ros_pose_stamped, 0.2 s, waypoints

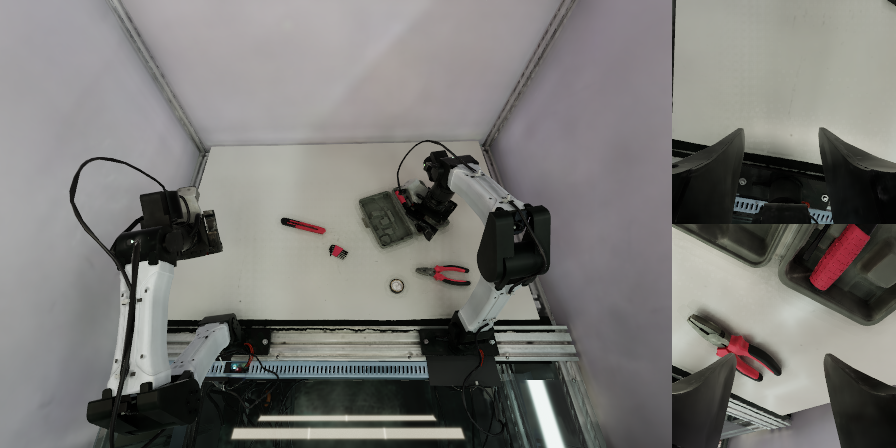R 309 -269 92, 2 7 -100, 76 -64 -4, 72. L 196 345 208, 55 12 -82, 21 -98 0, 60. Camera -120 2 851, 51 2 -86, 0 -100 -3
right_pose: {position: {x: 0.3089, y: -0.2692, z: 0.0917}, orientation: {x: -0.906, y: -0.420, z: -0.023, w: 0.030}}
right_gripper: {position: 0.0721}
left_pose: {position: {x: 0.1963, y: 0.3452, z: 0.2082}, orientation: {x: -0.950, y: -0.099, z: -0.295, w: 0.030}}
left_gripper: {position: 0.0597}

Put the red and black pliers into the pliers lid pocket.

right_pose: {position: {x: 0.2386, y: -0.2785, z: 0.1021}, orientation: {x: -0.801, y: -0.594, z: -0.058, w: 0.048}}
right_gripper: {position: 0.0716}
left_pose: {position: {x: 0.1963, y: 0.3453, z: 0.2085}, orientation: {x: -0.950, y: -0.100, z: -0.295, w: 0.030}}
left_gripper: {position: 0.0599}
